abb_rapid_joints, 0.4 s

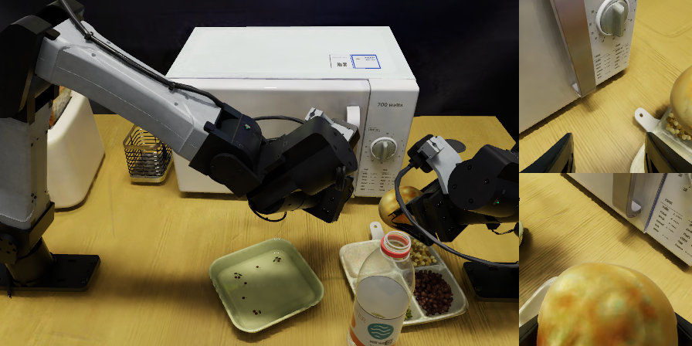R joints 111 43 25 -44 46 54, 56 -201 114, 56 55 -62, 70 -71 1, 66. L joints -96 111 78 -15 -47 -39, 74 -88 146, 69 -52 -50, -61 -79 -2, 47. Camera -429 -9 549, 80 6 -60, 5 -100 -3
T_ROB_R: MoveAbsJ [110.7,43.2,24.8,-44.3,46.3,53.9], vmax, fine, tool0;
T_ROB_R: g_MoveTo 66.1;
T_ROB_L: MoveAbsJ [-95.9,111.3,78.1,-15.5,-47.5,-38.9], vmax, fine, tool0;
T_ROB_L: g_MoveTo 46.5;

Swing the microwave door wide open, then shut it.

T_ROB_R: g_MoveTo 64.3;
T_ROB_L: MoveAbsJ [-94.2,116.5,87.7,-25.5,-53.5,-46.7], vmax, fine, tool0;
T_ROB_L: g_MoveTo 47.3;
